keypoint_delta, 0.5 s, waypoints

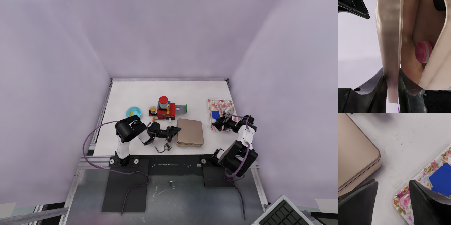R 329 804 408, -65 37 66, 72 0 70, 42. L 76 858 362, 99 14 -4, -14 99 -4, 16. Camera 945, 1 86 51, 100 -1 0

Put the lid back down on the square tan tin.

R500500500503500503497500497 L494513497504481502499514500
